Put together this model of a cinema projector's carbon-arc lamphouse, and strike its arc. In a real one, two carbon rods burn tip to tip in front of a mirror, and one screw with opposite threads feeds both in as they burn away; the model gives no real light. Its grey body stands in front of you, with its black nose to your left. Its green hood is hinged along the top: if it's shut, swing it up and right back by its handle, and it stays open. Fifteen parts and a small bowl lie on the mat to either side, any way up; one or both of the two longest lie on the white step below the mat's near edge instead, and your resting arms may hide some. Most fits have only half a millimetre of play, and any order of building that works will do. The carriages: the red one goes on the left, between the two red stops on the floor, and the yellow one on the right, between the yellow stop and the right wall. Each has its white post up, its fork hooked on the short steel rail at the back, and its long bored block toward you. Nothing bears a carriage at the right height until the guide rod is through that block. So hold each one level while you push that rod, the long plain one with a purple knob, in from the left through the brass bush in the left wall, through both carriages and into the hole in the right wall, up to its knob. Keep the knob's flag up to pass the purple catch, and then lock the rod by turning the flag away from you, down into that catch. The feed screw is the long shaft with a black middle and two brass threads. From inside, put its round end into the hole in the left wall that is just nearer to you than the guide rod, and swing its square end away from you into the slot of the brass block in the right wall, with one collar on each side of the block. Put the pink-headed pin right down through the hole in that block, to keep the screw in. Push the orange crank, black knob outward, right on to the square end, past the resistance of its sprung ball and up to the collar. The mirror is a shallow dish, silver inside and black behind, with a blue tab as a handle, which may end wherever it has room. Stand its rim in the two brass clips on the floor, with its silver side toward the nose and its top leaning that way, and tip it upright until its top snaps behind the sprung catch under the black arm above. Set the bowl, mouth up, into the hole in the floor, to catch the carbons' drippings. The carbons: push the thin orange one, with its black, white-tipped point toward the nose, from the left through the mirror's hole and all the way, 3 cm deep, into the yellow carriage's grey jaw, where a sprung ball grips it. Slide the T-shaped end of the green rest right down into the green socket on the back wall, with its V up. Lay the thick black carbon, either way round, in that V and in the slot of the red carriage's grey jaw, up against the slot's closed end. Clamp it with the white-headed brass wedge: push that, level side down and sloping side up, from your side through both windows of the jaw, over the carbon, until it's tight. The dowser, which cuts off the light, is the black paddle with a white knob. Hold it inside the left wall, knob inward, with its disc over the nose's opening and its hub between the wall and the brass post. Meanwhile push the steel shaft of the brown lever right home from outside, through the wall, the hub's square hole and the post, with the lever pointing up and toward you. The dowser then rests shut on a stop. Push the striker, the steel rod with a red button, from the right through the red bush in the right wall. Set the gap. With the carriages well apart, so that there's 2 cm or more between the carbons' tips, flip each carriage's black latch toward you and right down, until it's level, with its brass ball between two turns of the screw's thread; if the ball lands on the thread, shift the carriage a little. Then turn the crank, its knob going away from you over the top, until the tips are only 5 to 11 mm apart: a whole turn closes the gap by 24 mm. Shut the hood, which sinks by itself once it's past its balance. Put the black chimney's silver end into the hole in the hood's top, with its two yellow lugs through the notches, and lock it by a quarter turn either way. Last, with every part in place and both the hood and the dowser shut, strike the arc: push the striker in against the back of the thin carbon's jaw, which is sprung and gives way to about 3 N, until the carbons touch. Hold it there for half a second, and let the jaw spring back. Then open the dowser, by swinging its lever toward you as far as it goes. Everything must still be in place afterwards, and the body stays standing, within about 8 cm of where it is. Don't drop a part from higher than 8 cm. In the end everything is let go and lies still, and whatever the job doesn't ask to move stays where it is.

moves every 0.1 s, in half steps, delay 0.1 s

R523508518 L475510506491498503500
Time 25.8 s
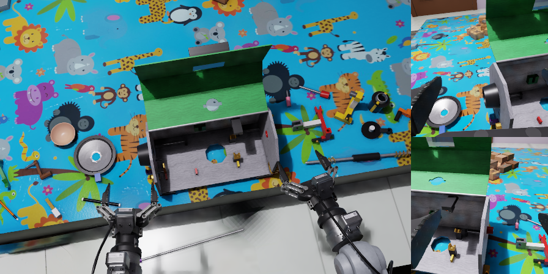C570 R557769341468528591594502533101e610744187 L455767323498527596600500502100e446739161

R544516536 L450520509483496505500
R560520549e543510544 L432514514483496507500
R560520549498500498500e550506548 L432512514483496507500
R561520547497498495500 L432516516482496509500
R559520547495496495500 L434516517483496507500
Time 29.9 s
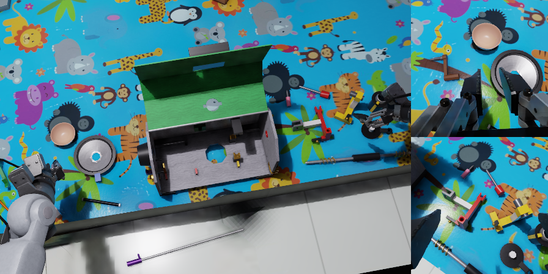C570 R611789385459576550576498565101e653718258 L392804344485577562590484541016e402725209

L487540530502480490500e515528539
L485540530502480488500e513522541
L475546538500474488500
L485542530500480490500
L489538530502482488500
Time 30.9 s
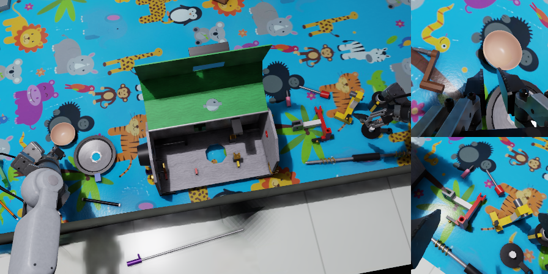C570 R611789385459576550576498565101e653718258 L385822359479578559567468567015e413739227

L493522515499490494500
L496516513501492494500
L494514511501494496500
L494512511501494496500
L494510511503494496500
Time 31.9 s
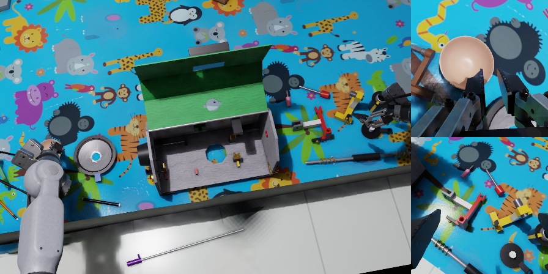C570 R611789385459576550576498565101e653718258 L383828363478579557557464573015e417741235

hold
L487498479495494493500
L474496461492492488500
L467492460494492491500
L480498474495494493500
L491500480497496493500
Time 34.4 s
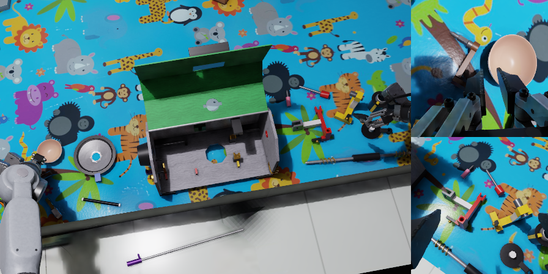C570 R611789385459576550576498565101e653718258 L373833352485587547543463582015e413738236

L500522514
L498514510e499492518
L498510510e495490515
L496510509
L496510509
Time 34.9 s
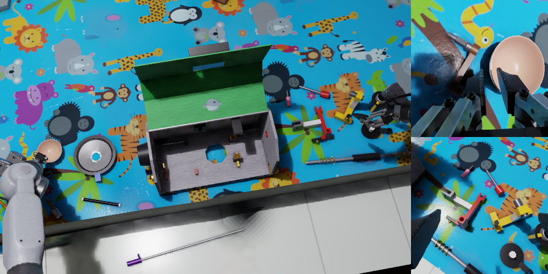C570 R611789385459576550576498565101e653718258 L373838354485587547543464582015e415737241

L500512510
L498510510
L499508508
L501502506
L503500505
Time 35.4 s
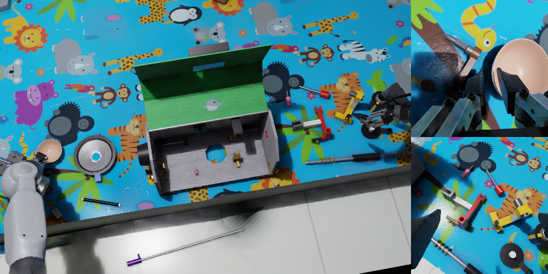C570 R611789385459576550576498565101e653718258 L372841355485587546543464583015e416737244

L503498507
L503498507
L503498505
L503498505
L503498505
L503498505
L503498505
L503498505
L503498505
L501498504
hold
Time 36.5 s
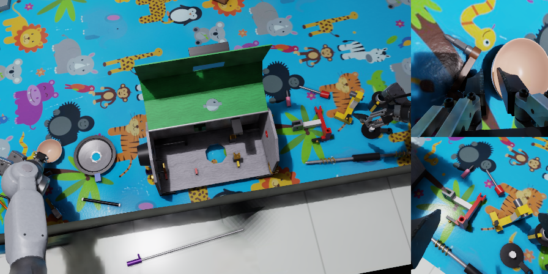C570 R611789385459576550576498565101e653718258 L372840356485587547543464582015e416737244

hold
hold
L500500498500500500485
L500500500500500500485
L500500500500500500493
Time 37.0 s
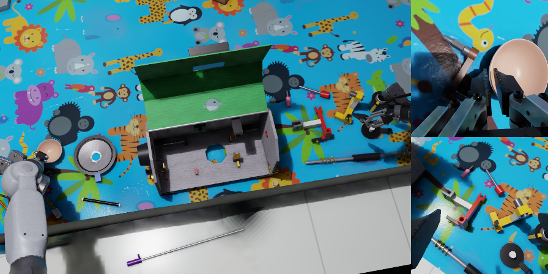C570 R611789385459576550576498565101e653718258 L372840356485587547544463582002e416737244

hold
hold
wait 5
L500472498
L500442498
L504438478502504500499
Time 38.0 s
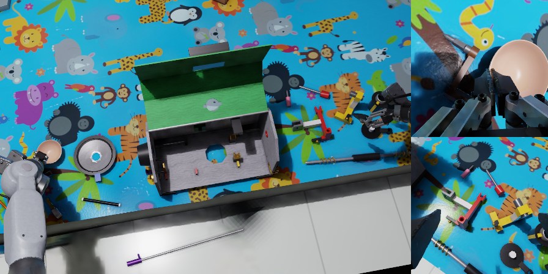C570 R611789385459576550576498565101e653718258 L372835355484588546543464583002e414736241

L512454455502506500499
L512480455
L516488454500504500499
L518486442502506498499
L513490425500506500499e467468421
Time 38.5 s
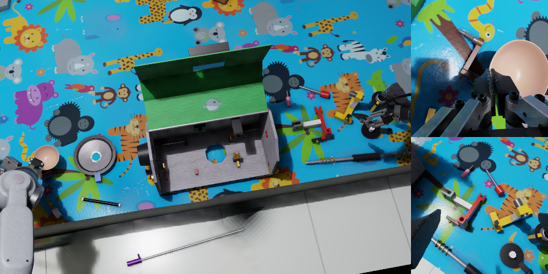C570 R611789385459576550576498565101e653718258 L374828343487587547546463581002e408733226

L511494451e477472449
L520494455500506500499
L530490444500508500499
L527490428500508502499
L524492456
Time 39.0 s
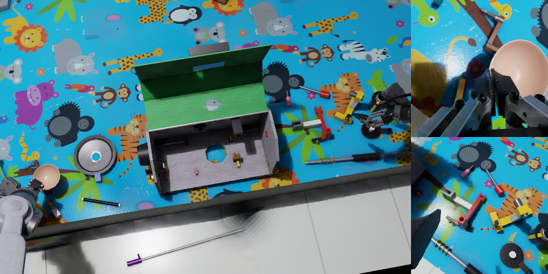C570 R611789385459576550576498565101e653718258 L378826330488587548550464579002e402726212

L537494464498504498499
L553486465500506498499
L559484456500508500499
L544492469
L550492480500504500499
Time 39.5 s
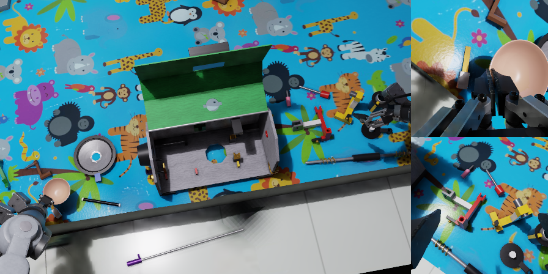C570 R611789385459576550576498565101e653718258 L389824319491587548554464576002e399719202

L560488482500504500499
L576486481500508498499
L551490487e505500483
L551490487500504500499e507504483
L562488484500504500499
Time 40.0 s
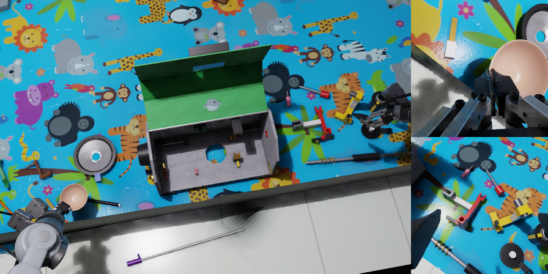C570 R611789385459576550576498565101e653718258 L401822315491587548556464575002e399717198

L580486484500508498499
L555492487
L551492485500504500499
L560490482500504500499
L579488479500508498499
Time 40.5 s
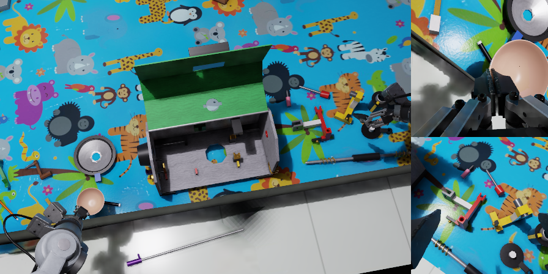C570 R611789385459576550576498565101e653718258 L415819312493587549559464572002e400717196

L555492485
L555494485500504498499
L564490483500506500499
L579490479500508498499
L555492487e514518490
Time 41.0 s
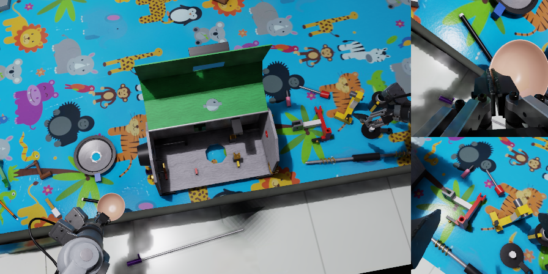C570 R611789385459576550576498565101e653718258 L430817309496587549562464569002e401718194

L555492485498504498499e516522491
L564488485500504500499
L578486485502506498499
L557494486
L555500502498504498499
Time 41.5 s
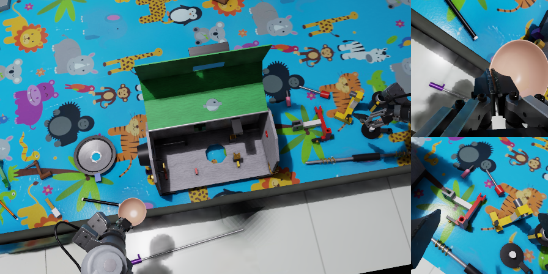C570 R611789385459576550576498565101e653718258 L446814305499587550565463566002e405725193

L560506517498506500499
L576504528502506498499
L547504519
L550506517500504500499
L555508524500506502499
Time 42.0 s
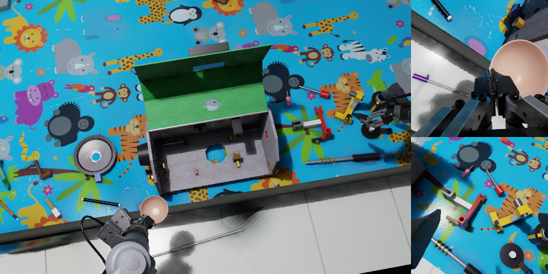C570 R611789385459576550576498565101e653718258 L458816308500587549568463564002e411734197

L572508527500506498499
L546506518
L547506519500504498499e535536518
L557508522500506500499
L571510525
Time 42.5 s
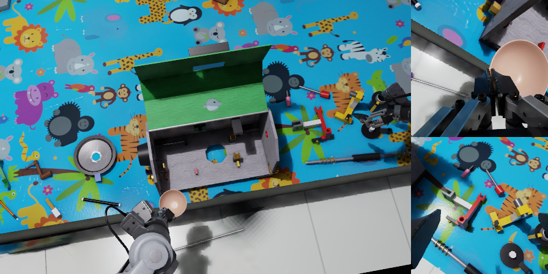C570 R611789385459576550576498565101e653718258 L474818314503587549571463561002e420745204

L546508518
L546508518500504500499
L555510522500506502499
L572508527500506500499
L547506519
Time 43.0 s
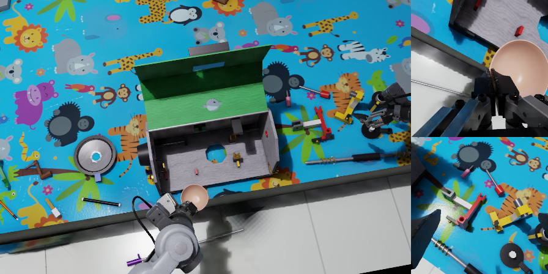C570 R611789385459576550576498565101e653718258 L489820319504587549573464558002e430753212

L543508524500504500499
L549510531500506500499
L562510537500508498499
L538508525e539518523
L521510540500504502499e534514528
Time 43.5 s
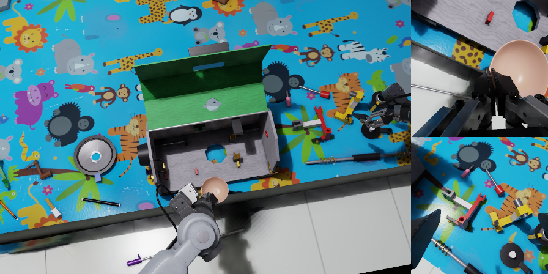C570 R611789385459576550576498565101e653718258 L500822325507587549575463554002e438758220

L518512558500504500499
L517512574500506500499
L508508548
L493506550500502500499
L489510561500504500499
